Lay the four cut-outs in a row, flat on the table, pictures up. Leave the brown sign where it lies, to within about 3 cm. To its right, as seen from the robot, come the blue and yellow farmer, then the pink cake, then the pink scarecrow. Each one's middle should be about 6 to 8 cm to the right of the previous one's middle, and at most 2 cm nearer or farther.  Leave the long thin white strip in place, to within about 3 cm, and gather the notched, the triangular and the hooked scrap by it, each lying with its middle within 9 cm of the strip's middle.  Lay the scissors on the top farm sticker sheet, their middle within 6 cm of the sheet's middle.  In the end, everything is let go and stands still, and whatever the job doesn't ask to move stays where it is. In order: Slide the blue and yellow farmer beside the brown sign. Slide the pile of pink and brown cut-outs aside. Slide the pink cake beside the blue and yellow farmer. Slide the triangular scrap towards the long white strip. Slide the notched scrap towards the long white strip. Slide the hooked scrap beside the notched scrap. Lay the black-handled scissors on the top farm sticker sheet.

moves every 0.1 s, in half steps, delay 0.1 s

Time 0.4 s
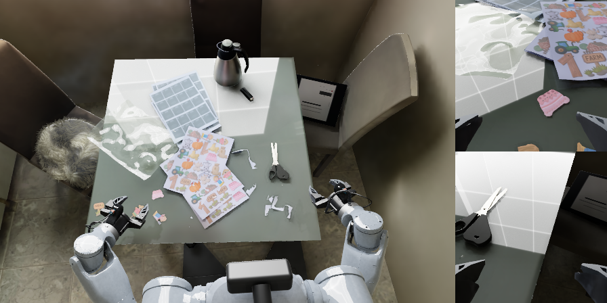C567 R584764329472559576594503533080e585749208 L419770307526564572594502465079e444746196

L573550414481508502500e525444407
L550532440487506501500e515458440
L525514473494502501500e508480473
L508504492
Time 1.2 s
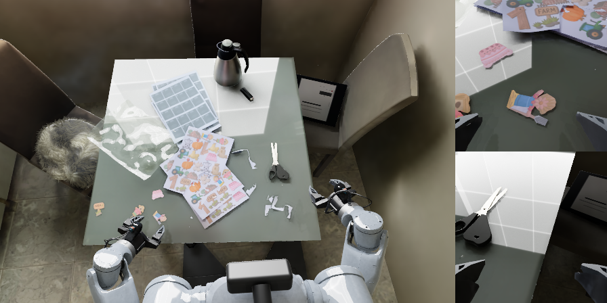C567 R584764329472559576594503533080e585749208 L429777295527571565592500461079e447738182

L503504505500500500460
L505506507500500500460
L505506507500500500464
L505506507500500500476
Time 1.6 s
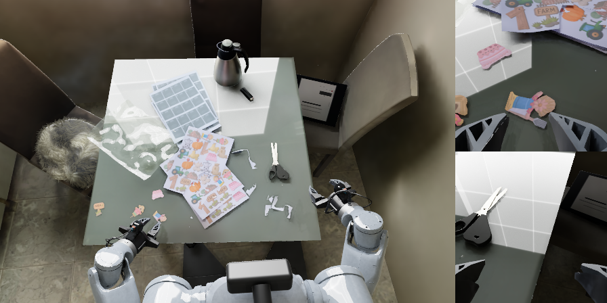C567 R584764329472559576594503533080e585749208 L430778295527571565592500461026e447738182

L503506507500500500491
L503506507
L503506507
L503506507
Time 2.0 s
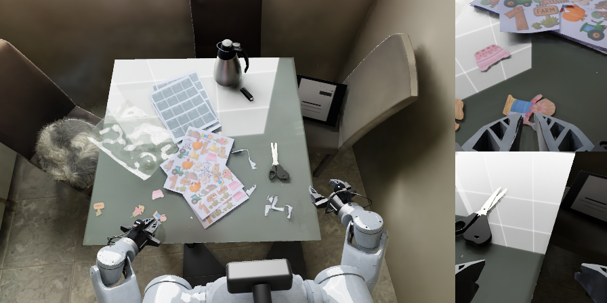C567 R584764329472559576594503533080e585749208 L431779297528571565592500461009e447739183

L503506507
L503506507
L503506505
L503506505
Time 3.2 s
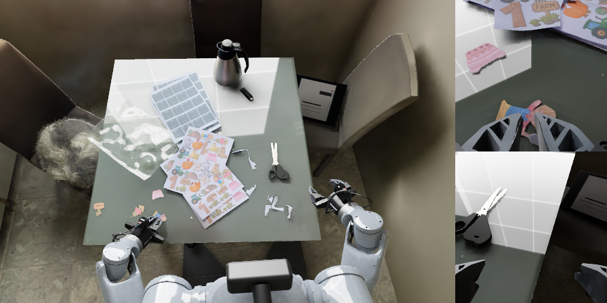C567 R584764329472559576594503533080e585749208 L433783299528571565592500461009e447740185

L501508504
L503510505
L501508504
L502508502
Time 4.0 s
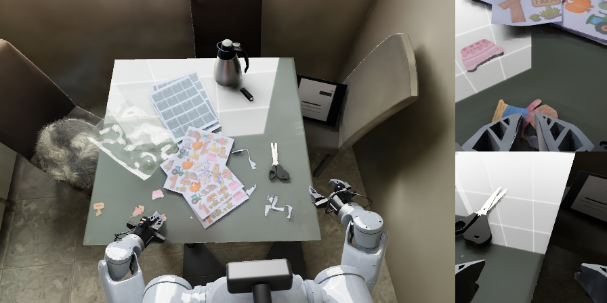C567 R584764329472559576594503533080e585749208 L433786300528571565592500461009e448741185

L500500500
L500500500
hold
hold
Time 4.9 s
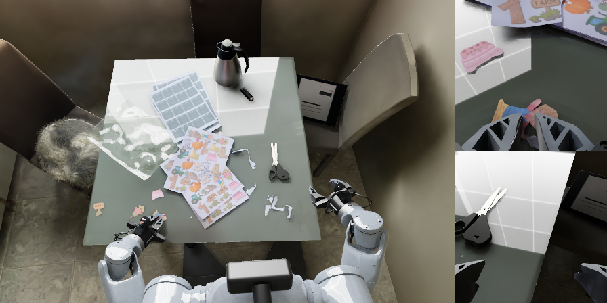C567 R584764329472559576594503533080e585749208 L433786301528570566592500460009e448741186

L460508479
L450510475
L446510474
L443510471
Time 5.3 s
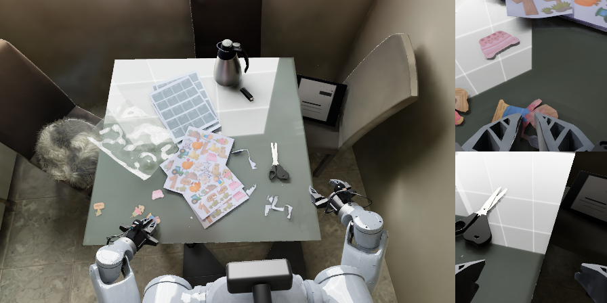C567 R584764329472559576594503533080e585749208 L426786298528570566592500460009e446740185

L443510471
L443510471
L445510471
L452510477
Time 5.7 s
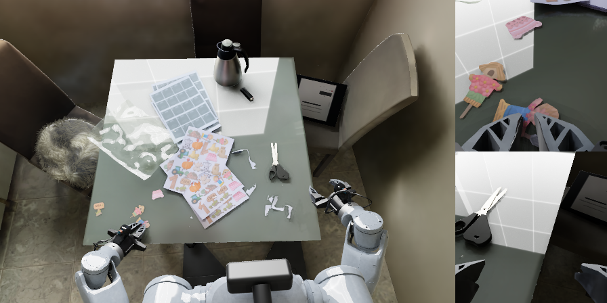C567 R584764329472559576594503533080e585749208 L416786293528570566592500460009e442738185

L456510484
L453508490
L450508493
L453508500
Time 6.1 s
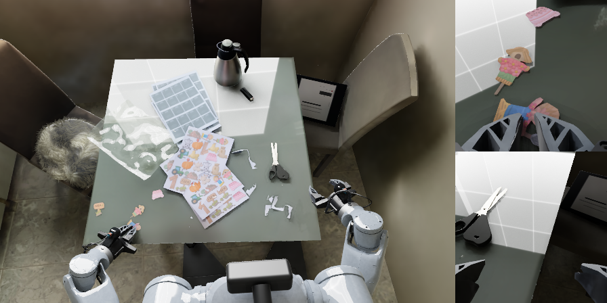C567 R584764329472559576594503533080e585749208 L407786291528570566592500460009e437737187

L458508505
L459508511
L457508517
L460508524
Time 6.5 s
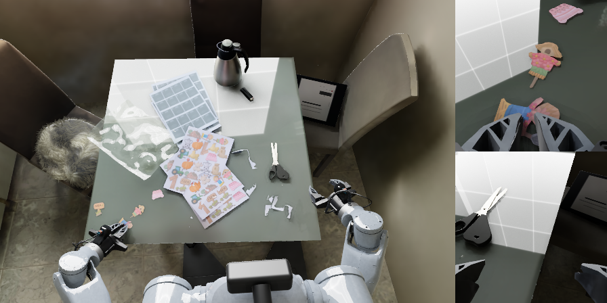C567 R584764329472559576594503533080e585749208 L400786294528570566592501461009e432737190

L465508529
L466508531e462492531
L466508533e462490532
L473508531
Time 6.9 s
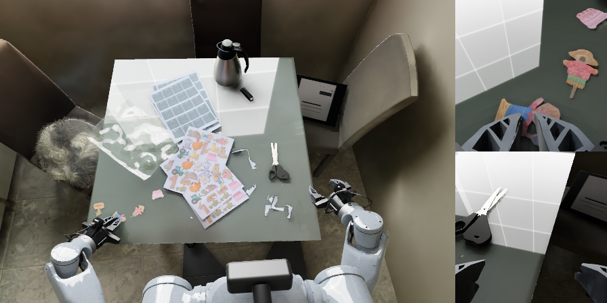C567 R584764329472559576594503533080e585749208 L393786300528570566592500461009e426737197

L479508530
L487508524
L490508518
L494500507
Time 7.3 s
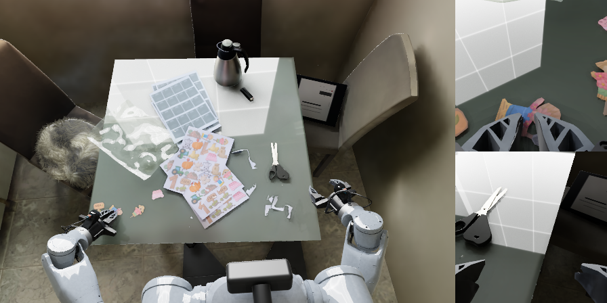C567 R584764329472559576594503533080e585749208 L389786306528570566592501461009e421736202

L498494500
L505480495
L512466494
L529456488
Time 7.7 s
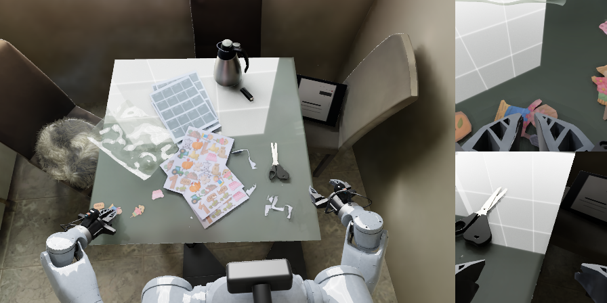C567 R584764329472559576594503533080e585749208 L389783306527571565592500461009e421735202

L543452483
L529470488
L509488496e499492487
Le495492493
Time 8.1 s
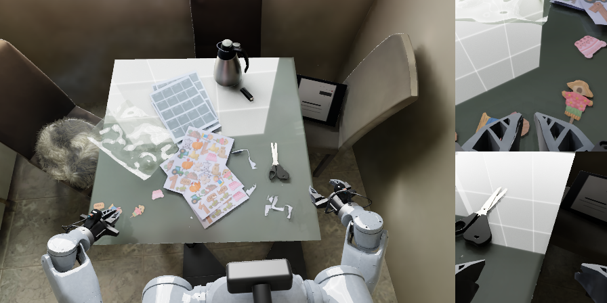C567 R584764329472559576594503533080e585749208 L395776304528571565592500461009e423735197

hold
hold
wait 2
L530512494e514500483
L584532482e540498451
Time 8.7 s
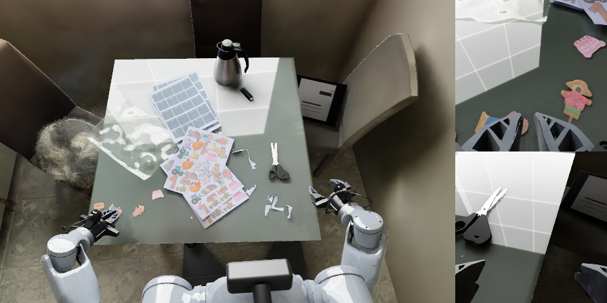C567 R584764329472559576594503533080e585749208 L395776304527571565592500461009e423734196

L603538472e548494443
L562522479e526494467
L518506492
hold
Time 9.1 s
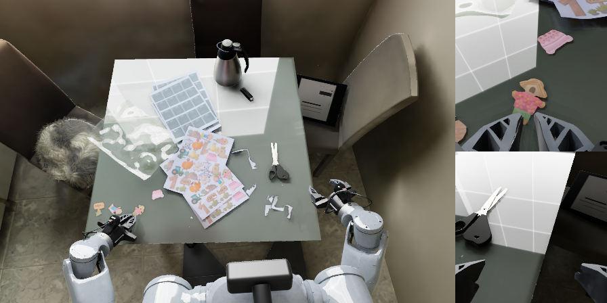C567 R584764329472559576594503533080e585749208 L409781301528571565592500461009e429733189

hold
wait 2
L502506509
L504510517
L506514520
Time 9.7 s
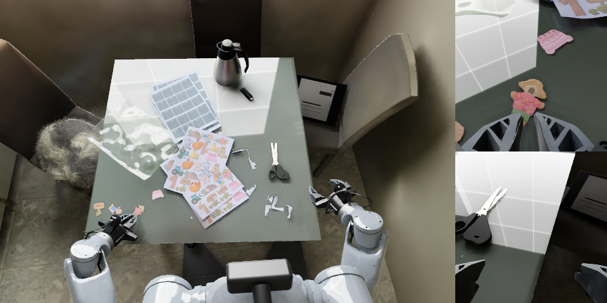C567 R584764329472559576594503533080e585749208 L409782301528571565592500461009e429734189

L506516518
L505514513
L502512511
L499512506
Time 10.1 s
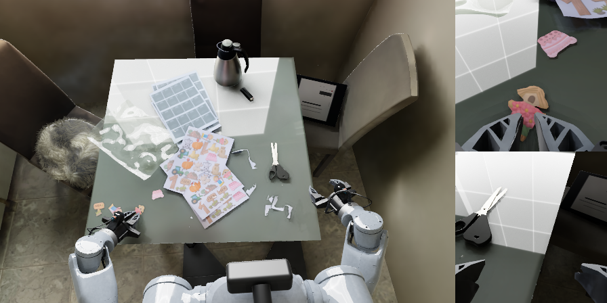C567 R584764329472559576594503533080e585749208 L411785304528571565592500461009e428735191

L498512502
L506508499
L513508499
L529508498
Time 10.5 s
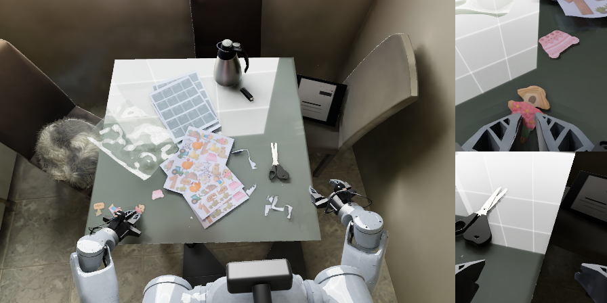C567 R584764329472559576594503533080e585749208 L411786306527570566592501461009e429736191

L542508497
L549508499
L549508501
L539508500
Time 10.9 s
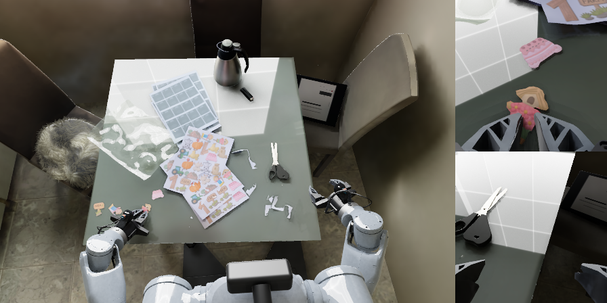C567 R584764329472559576594503533080e585749208 L419786306527570566592501461009e432737190

L529508500
L513500497
L505494495
L502480502
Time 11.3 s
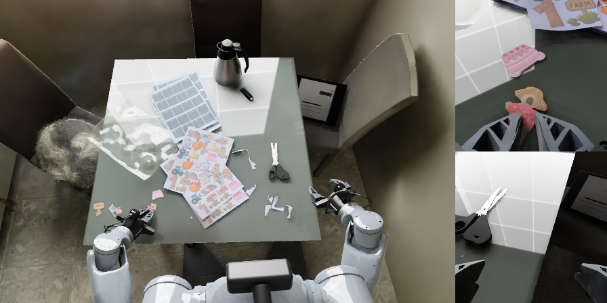C567 R584764329472559576594503533080e585749208 L423785307527571565592500461009e433737190

L501466513
L503458525
L504458530
L503474521
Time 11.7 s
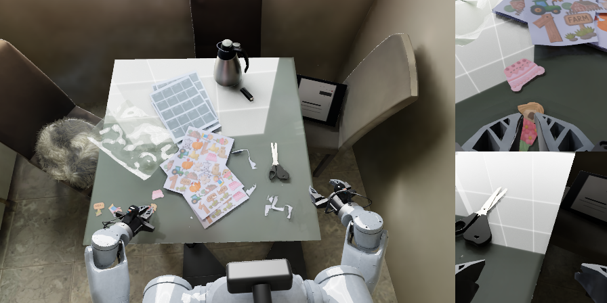C567 R584764329472559576594503533080e585749208 L424780309527571565592500462009e431737191

L502490509
hold
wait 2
L503508515e493504513
L507522543e482508533
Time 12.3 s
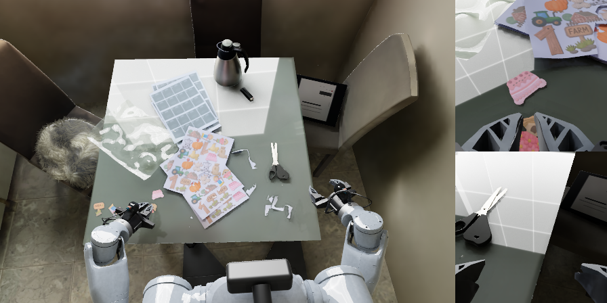C567 R584764329472559576594503533080e585749208 L424778312527571565592500461009e430738194

L508528547e479510538
L506516526e489506522
L503504507
hold
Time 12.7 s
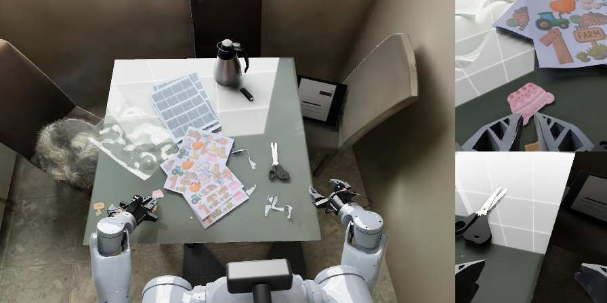C567 R584764329472559576594503533080e585749208 L426781318528571565592500461009e427739199

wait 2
L502504509
L506510518
L510516521
L510518521
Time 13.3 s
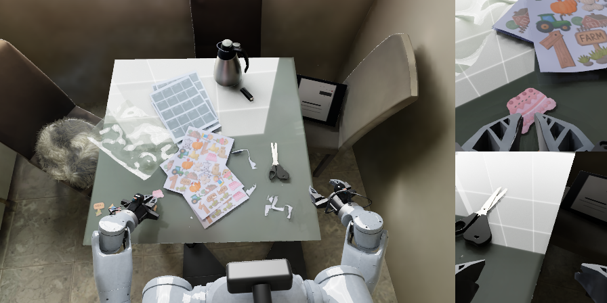C567 R584764329472559576594503533080e585749208 L426783320528571565592500461009e427740200

L507516514
L504514509
L501512504
L502512502
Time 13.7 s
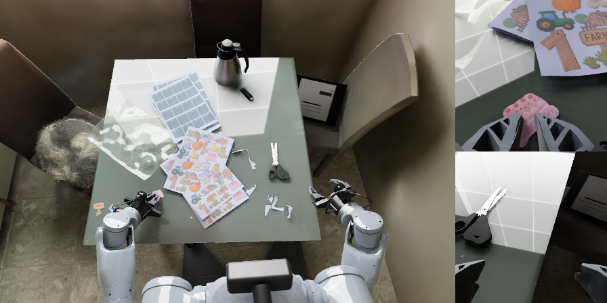C567 R584764329472559576594503533080e585749208 L428785323528571565592500461009e427741203

L492508498
L485508493
L470508487
L459508483
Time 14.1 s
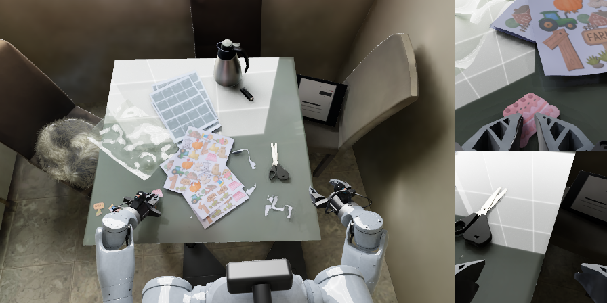C567 R584764329472559576594503533080e585749208 L426786323528570566592500460009e427741203

L450508477
L445508471
L446508467
L448508466
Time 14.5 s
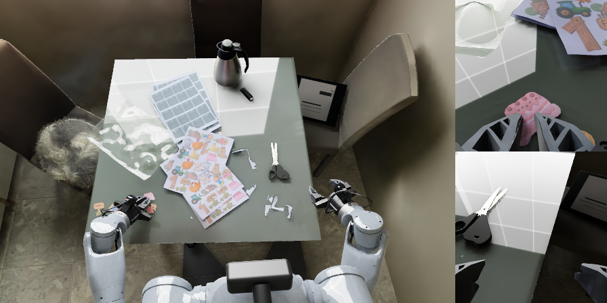C567 R584764329472559576594503533080e585749208 L417786319528570566592500460009e425738201

L453508461
L456508457
L464508457
L469508456
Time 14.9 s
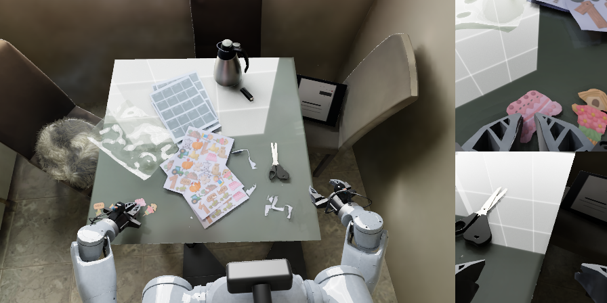C567 R584764329472559576594503533080e585749208 L409786312528570566592500460009e424735197

L479508465
L486508472
L491500484
L496494491
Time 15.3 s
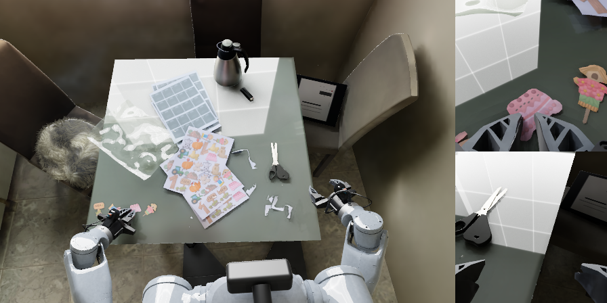C567 R584764329472559576594503533080e585749208 L406786307528570566592501461009e424734194

L494480488
L493466486
L483458474500500500540
L476452462500500500540
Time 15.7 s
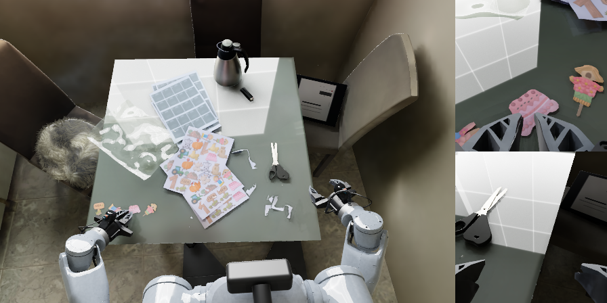C567 R584764329472559576594503533080e585749208 L404781304528571565592500461016e424732192

L466446449500500502540
L463442445500500502537
L468450452500498502524
L472458459502498502510
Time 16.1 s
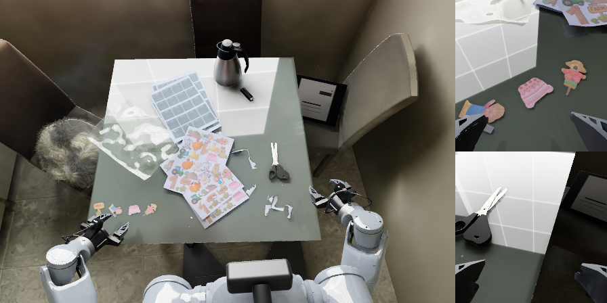C567 R584764329472559576594503533080e585749208 L398769294528571565592500461077e424727186

L487476477
L494492490
hold
hold
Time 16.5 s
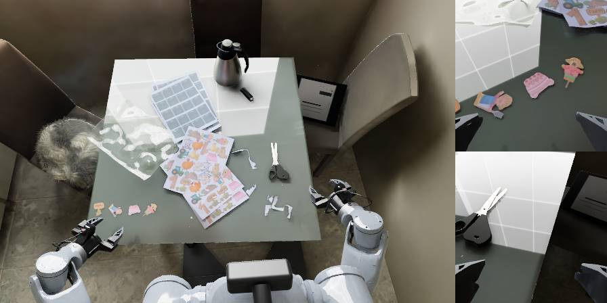C567 R584764329472559576594503533080e585749208 L396766291527571565592501461078e425726184

hold
R487500503500494498500e510498502
R455500508501482496500e536490506
R412506509502466492500e569480513
R380522496498452489500e592468520
R367544470490446488500e603456527
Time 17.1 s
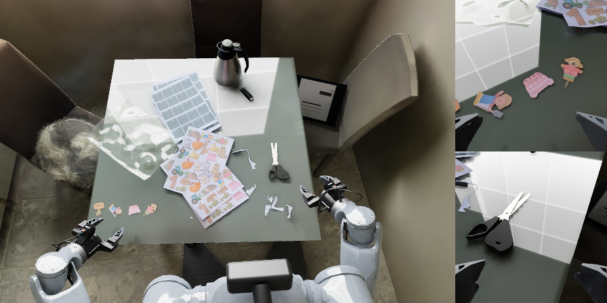C567 R572764330462559571588499548080e594746210 L396766290527571565592501461078e425726184

R375560445487448487500e601448533
R397568428484454488500e589444532
R428564427484464490500e568452527
R461546446487478493500e543468520
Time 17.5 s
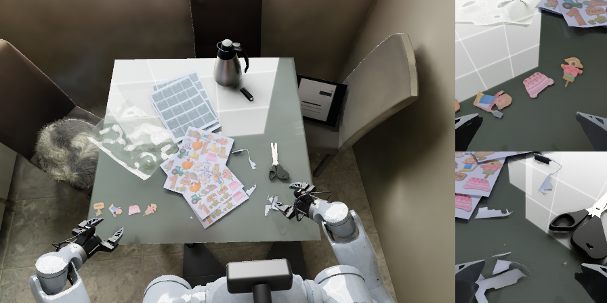C567 R549775320446568550567498574080e612737215 L396766290527571565592501461078e425726184

R485522476495490497500e518486510
R497508493
hold
hold
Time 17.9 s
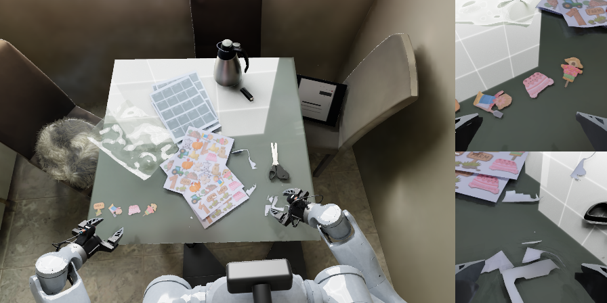C567 R545779316444570544561499579080e616734217 L396766290527571565592501461078e425726184

hold
R496504499498500500460
R493506503498500500460
R492504506500500500460
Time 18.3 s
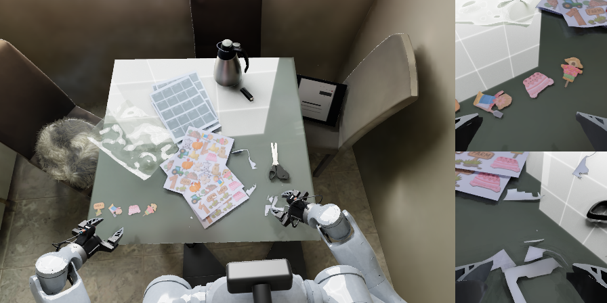C567 R545780315444571543561500579047e616734218 L396766290527571565592501461078e425726184

R492504508500500500460
R490504506500502500472
R492504506502502500489
R493502505
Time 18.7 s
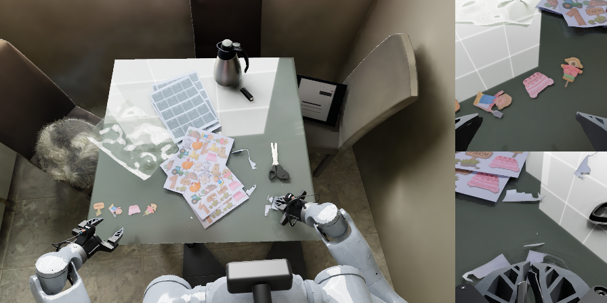C567 R544781316445571543561500579004e615735219 L396766290527571565592501461078e425726184

R495502505
R492502506e506498512
R492504506e505500513
R493506505
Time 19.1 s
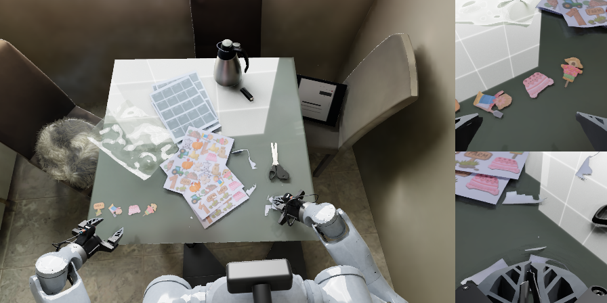C567 R542781317444571544562500579003e615736220 L396766290527571565592501461078e425726184

R492506506
R492506506
R494506507
R495508505
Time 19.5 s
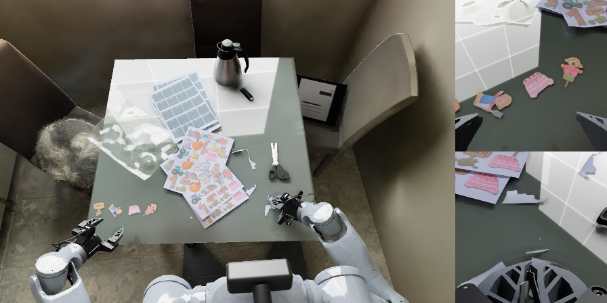C567 R541783317445571543561500579003e615736221 L396766290527571565592501461078e425726184

R495508505
R495508503
R497506503
R499506504
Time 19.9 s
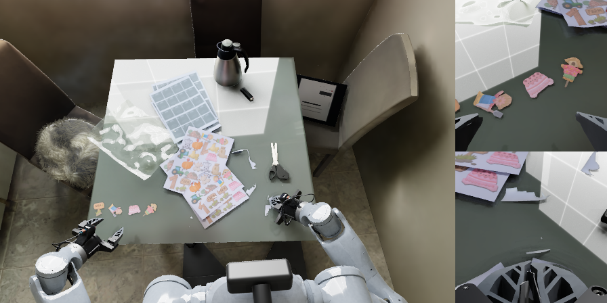C567 R540785318444571544561500579003e615737222 L396766290527571565592501461078e425726184

R499508504e506496508
R500500500
R500500500
hold
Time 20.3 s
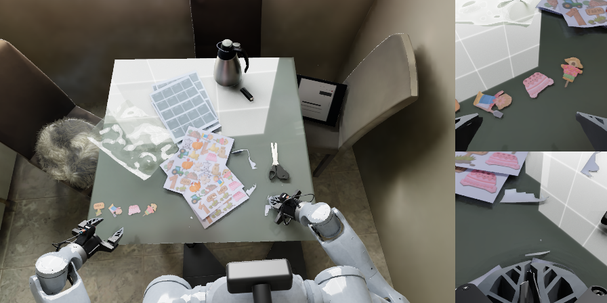C567 R540785318444570544561499579003e615736222 L396766290527571565592501461078e425726184

hold
R502504500
R504508501
R506508508
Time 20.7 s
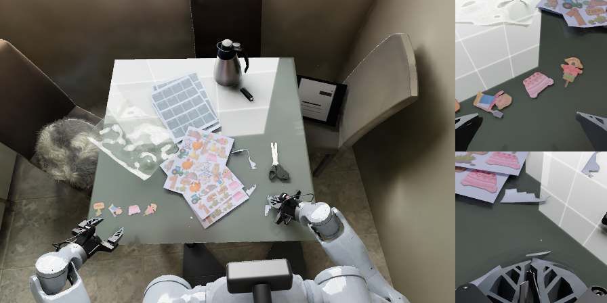C567 R540785318444570544561499579003e615736223 L396766290527571565592501461078e425726184

R508508512
R511508523
R514508530
R511508531
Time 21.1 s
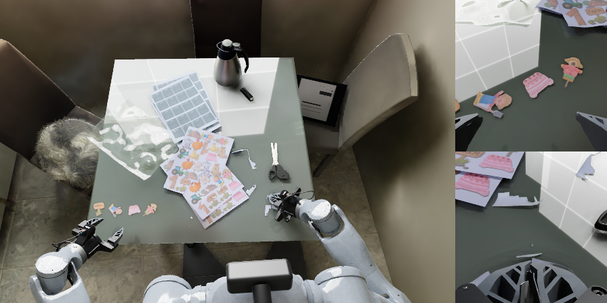C567 R540785322443570544561500579003e615737225 L396766290527571565592501461078e425726184

R508508528
R501508525
R494508525
R487506522
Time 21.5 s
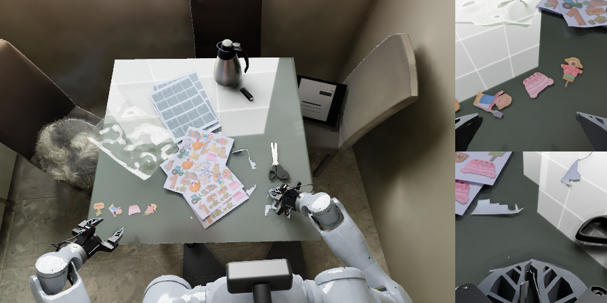C567 R541785327444570544561499579003e614739230 L396766290527571565592501461078e425726184

R482506518
R474506517
R472506514
R470506514e490508528
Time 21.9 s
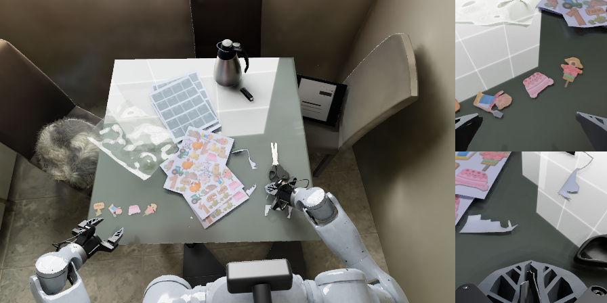C567 R536785332444570544561499579003e611741235 L396766290527571565592501461078e425726184

R472506516e490506528
R476506517
R479506520
R484506525
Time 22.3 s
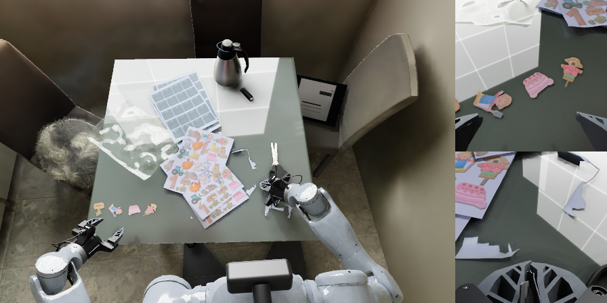C567 R531785335444570544561499579003e609743241 L396766290527571565592501461078e425726184

R488506528
R495506532
R499506533
R505506534
